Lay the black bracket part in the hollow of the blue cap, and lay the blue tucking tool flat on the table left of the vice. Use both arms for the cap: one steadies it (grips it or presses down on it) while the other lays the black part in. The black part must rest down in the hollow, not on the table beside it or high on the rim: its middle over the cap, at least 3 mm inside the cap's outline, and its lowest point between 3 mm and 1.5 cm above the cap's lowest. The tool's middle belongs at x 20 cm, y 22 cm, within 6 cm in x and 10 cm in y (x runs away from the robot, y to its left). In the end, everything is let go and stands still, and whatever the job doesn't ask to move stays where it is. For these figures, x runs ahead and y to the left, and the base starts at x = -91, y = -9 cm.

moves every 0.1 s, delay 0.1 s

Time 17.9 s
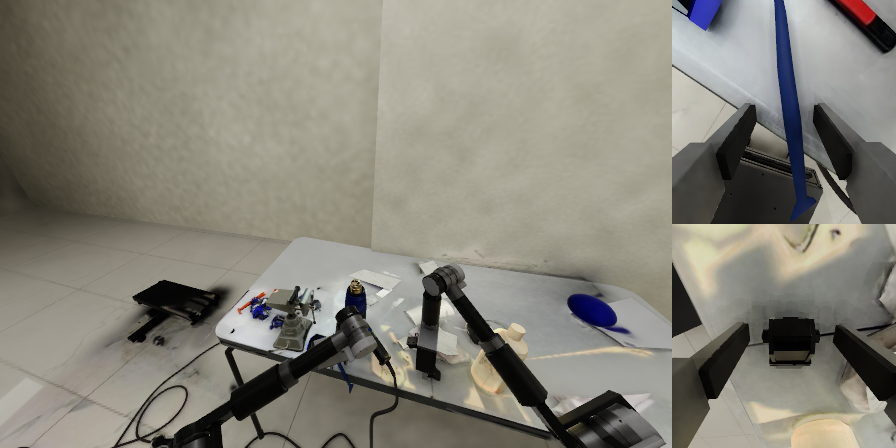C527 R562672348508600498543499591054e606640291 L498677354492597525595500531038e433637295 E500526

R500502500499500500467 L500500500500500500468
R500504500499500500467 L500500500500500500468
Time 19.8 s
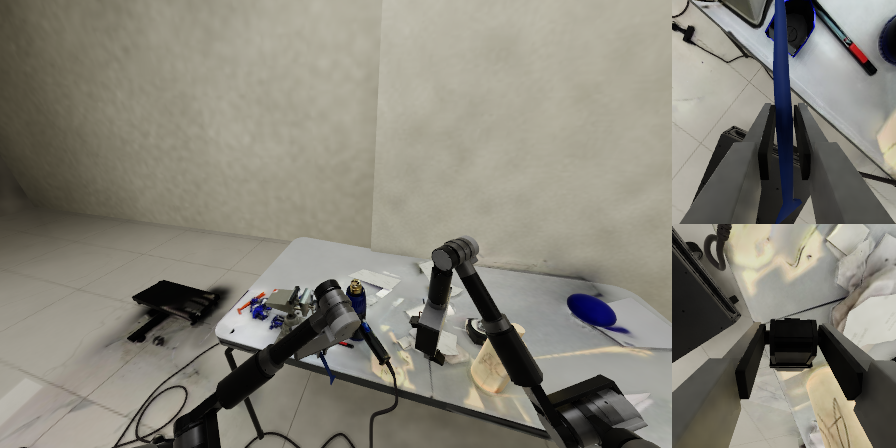C527 R559648346504600504558495581033e600635297 L484653347489596524590500543011e430635299 E500526

R470493493510522507490 L439493508500485500490
R465498493510522507490 L439496509500485499490
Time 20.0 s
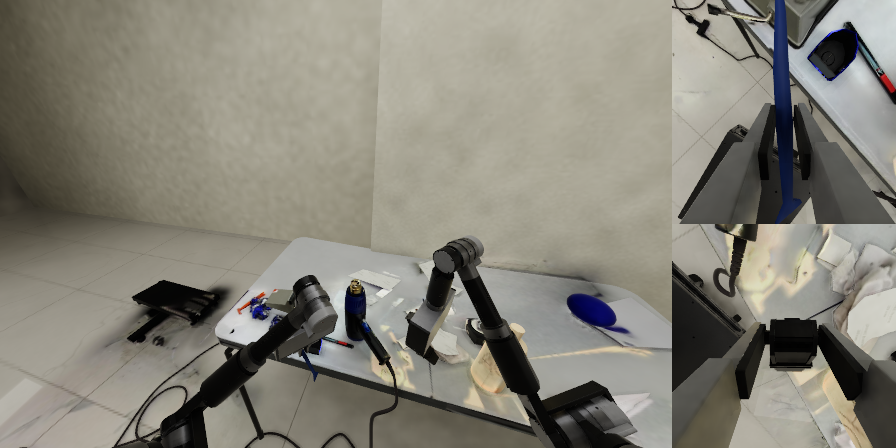C527 R553645345501599512571491569033e595636295 L472651348486596522585500553011e423636299 E500526

R464500492510521506490 L438497509500485500490
R464500492510521506490 L439497509500486500490
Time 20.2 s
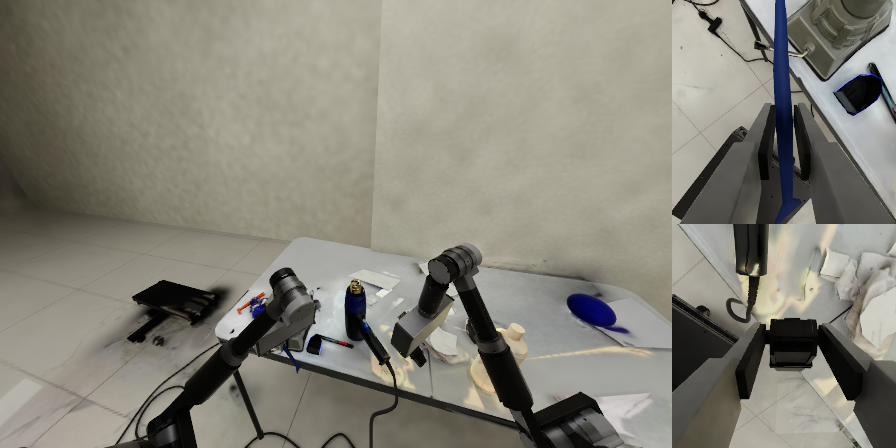C527 R546645344499598520583490555033e589639291 L458650351484596521578500562011e416637300 E500526

R465500491509521507490 L439498512500485500490
R465499491510521507490 L439499515500484500490
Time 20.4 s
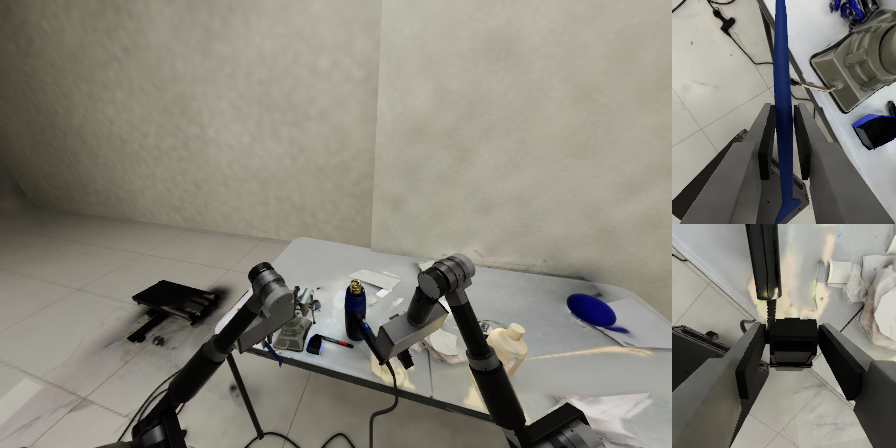C527 R538645343498596528592490539033e582642287 L445649354482596519571500571011e409638299 E500526

R465499492510522506490 L446503525500485500490
R464500491509521506490 L451506535500486500490
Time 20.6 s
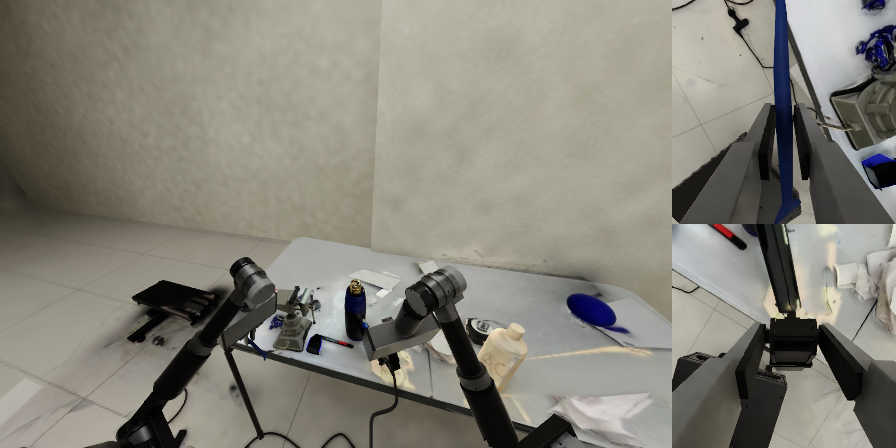C527 R531645342500593537598492521033e576644282 L433650358480597516562500579011e403638300 E500526

R468500492508518506490 L460509544500487500490
R473500493507515505490e488500494 L468512551500488500490
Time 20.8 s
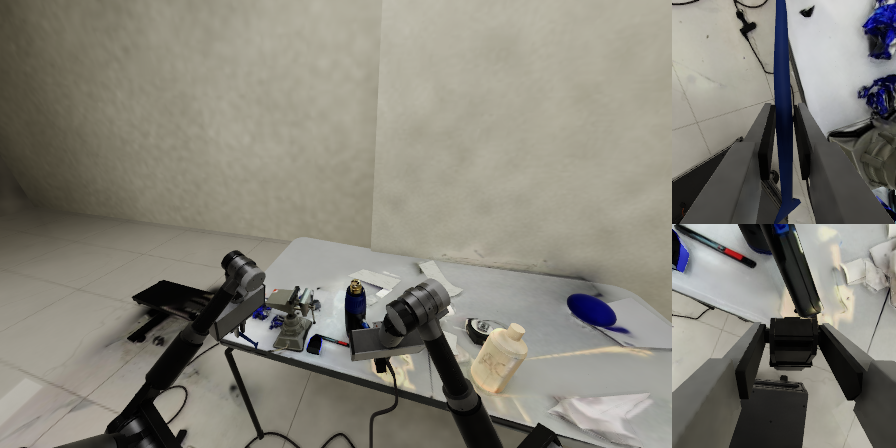C527 R524645340502590543600496504033e570645278 L423652366478597514553500585011e399636302 E500526

R485500496504508502490e501497505 L477518548500490500490
R497499499 L483524543500491500490
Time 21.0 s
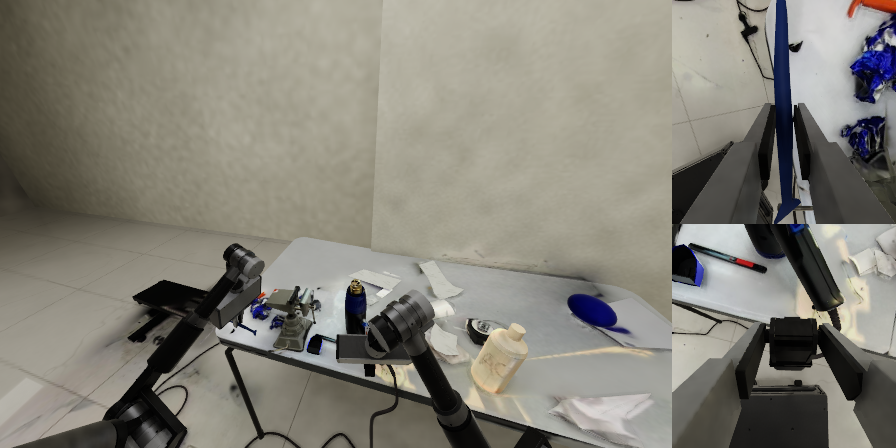C527 R518645339503588547600499495033e568645276 L418656378477597512546500589011e397632305 E500526

L495532528500495500490e509496504
L504538515e512505497
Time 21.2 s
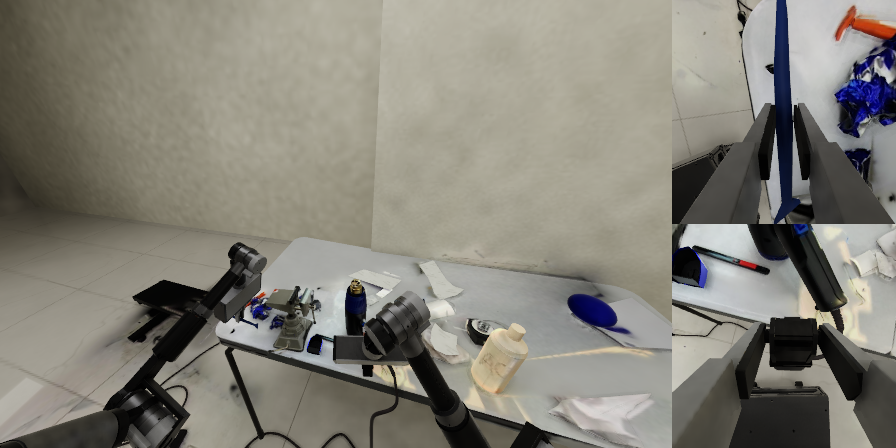C527 R517645339503588547600499494033e568645277 L415661387477597512541499591011e397630307 E500526

Re509496511 L508532508
Re511496513 L506525504
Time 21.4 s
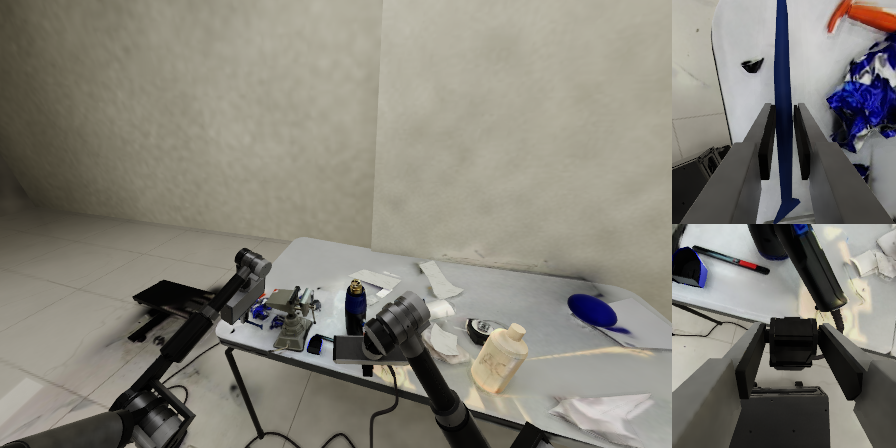C527 R517645338503588547600500494033e569645278 L416669390477597512540499591011e399630307 E500526

R502499502 L503517502
L500512499
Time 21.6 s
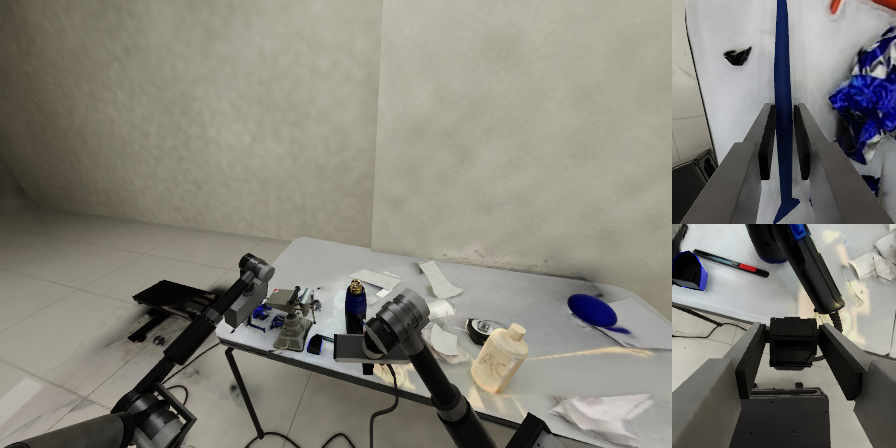C527 R518644339504588548600499494033e570644280 L417674391477597511541499591011e400631306 E500526

L500506499
Re507497508
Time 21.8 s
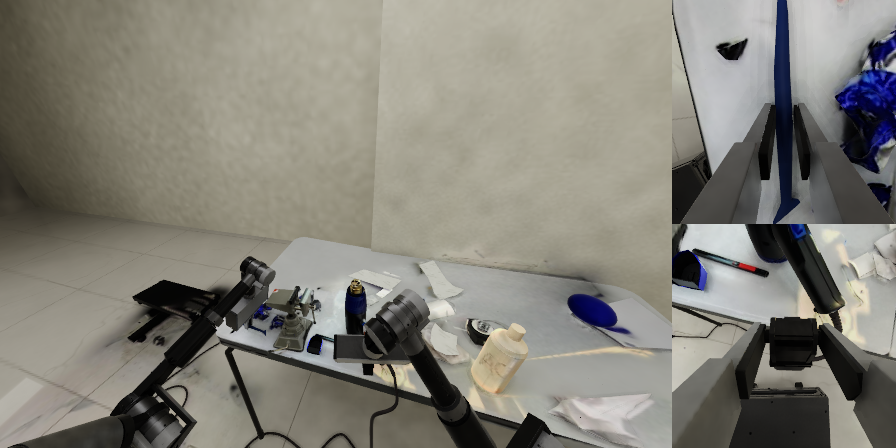C527 R518644339504588548600499494033e570644280 L418675391477597511541499591011e400632306 E500526

Re506497507
hold
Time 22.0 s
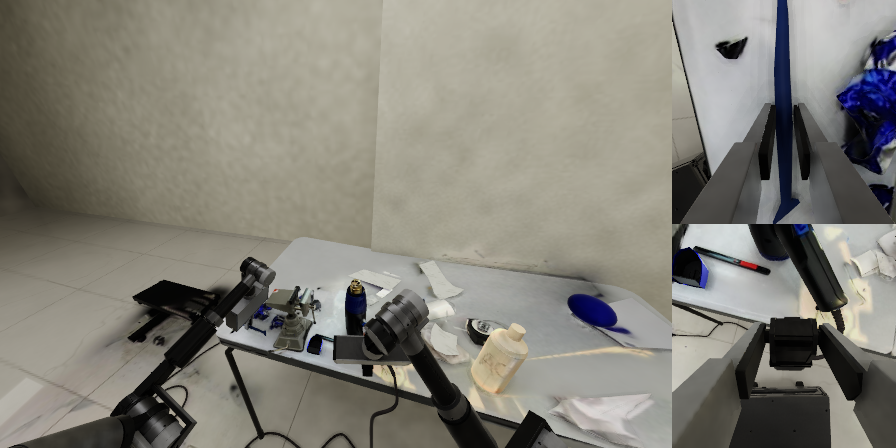C527 R517645339503588548600500494033e571644281 L418676391477597511541499591011e400632305 E500526

hold
hold
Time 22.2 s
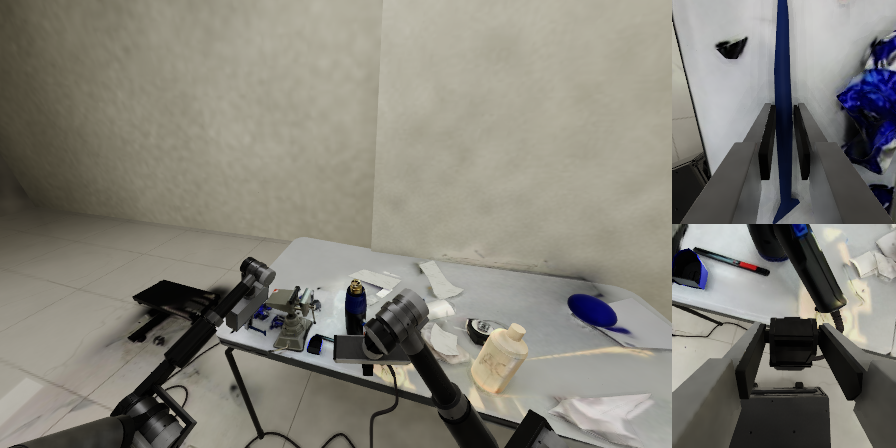C527 R518645339503588548600499494033e571644281 L418676391477597511541499591011e400632305 E500526

L500500501500500500521
L500500500500500500521
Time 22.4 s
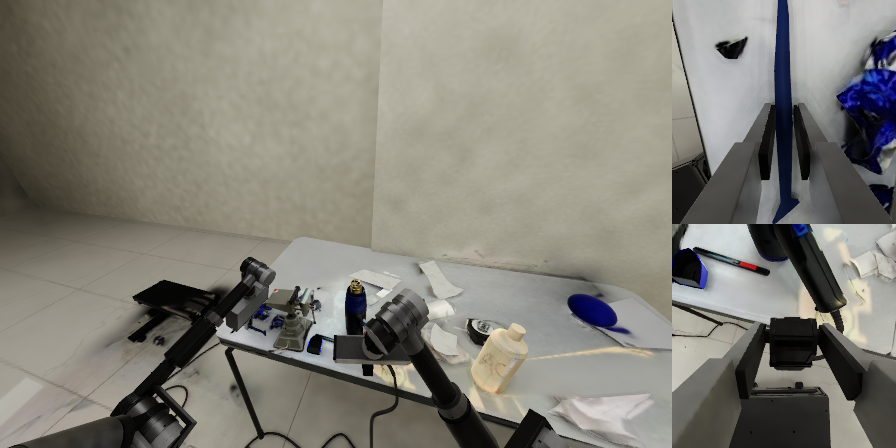C527 R518645339503588548600499494033e572644281 L418676391477597511541499591018e400632305 E500526

L500499500500500500507
hold
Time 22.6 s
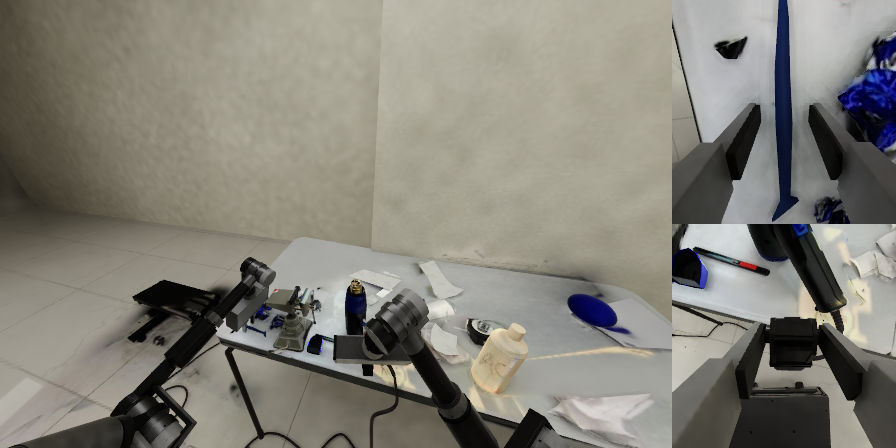C527 R518645339503588548600499494033e572644281 L418676391477597511541499591032e400632305 E500526

hold
hold
